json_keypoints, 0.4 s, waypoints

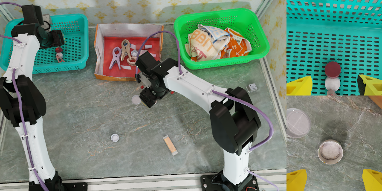R 339 -62 61, 12 6 -99, 63 -77 3, 66. L 609 360 91, 53 5 -85, 16 -99 3, 53. Camera 1 -2 858, 39 -1 -92, -6 -100 -1
{"right": {"points": [324.7, -69.1, 180.4, 311.5, -28.3, 60.3, 366.0, -95.1, 62.6]}, "left": {"points": [545.4, 353.8, 192.4, 614.2, 324.2, 91.8, 602.9, 396.4, 89.3]}}

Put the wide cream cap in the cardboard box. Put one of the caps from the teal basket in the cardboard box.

{"right": {"points": [325.0, -63.0, 149.5, 312.4, -19.1, 30.3, 367.7, -85.8, 31.4]}, "left": {"points": [562.1, 357.4, 153.0, 623.4, 326.9, 47.7, 615.9, 400.4, 48.0]}}
